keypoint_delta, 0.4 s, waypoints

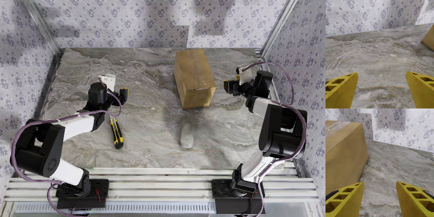R 317 791 613, -31 45 84, 94 -1 34, 54. L -213 793 568, 15 44 88, 98 1 -18, 80. Camera 923, 0 86 51, 100 0 0

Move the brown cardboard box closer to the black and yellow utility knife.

R482503571487496475379497450 L573493529511502472593502491
